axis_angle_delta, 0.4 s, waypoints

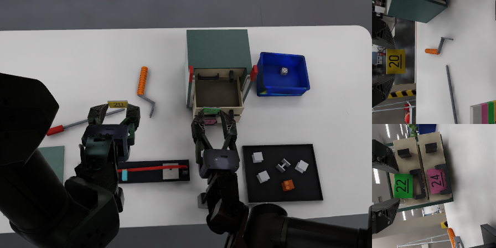R 514 -87 108, 99 4 -16, -1 99 17, 43. L 504 132 168, 83 0 -55, -1 100 -1, 43. Camera 174 11 858, 38 -4 -92, -2 -100 4

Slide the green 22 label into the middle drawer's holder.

right position: 0.0 0.2 -0.8; rotation: -1.00 -0.01 0.02 8.9; gripper: 3.2
left position: 0.1 0.1 -0.1; gripper: 3.2
